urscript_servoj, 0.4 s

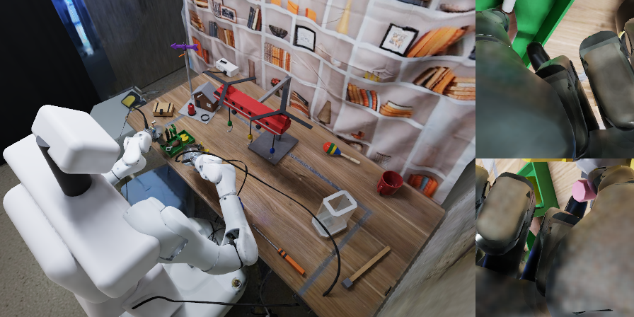R joints -28 -31 -56 -117 -108 46 4, 394 166 81, 69 26 -67, 26 -96 -10, 10, tips -38 -152 238, -39 -171 239, -18 -139 143, 9 -133 147, 29 -139 138. L joints 90 7 6 -138 94 53 -46, 361 359 57, 24 -12 -96, 49 87 1, 24, tips -13 157 231, -14 190 231, 1 151 133, 23 148 131, 42 154 122. Camera -56 -562 1185, 42 43 -80, 72 -70 0
servoj([-0.4971, -0.5437, -0.9700, -2.0417, -1.8886, 0.8049, 0.0693]) # right
rq_move(229) # right
set_thumb([-0.038, -0.152, 0.238]) # right
set_index([-0.039, -0.171, 0.239]) # right
set_middle([-0.018, -0.139, 0.143]) # right
set_ring([0.009, -0.133, 0.147]) # right
set_little([0.029, -0.139, 0.138]) # right
servoj([1.5627, 0.1254, 0.1070, -2.4109, 1.6466, 0.9298, -0.8035]) # left
rq_move(190) # left
set_thumb([-0.013, 0.157, 0.231]) # left
set_index([-0.014, 0.190, 0.231]) # left
set_middle([0.001, 0.151, 0.133]) # left
set_ring([0.023, 0.148, 0.131]) # left
set_little([0.042, 0.154, 0.122]) # left

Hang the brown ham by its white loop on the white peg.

servoj([-0.4995, -0.5419, -0.9825, -2.0243, -1.9078, 0.7901, 0.0529]) # right
rq_move(255) # right
set_thumb([-0.038, -0.151, 0.239]) # right
set_index([-0.039, -0.170, 0.239]) # right
rq_move(191) # left
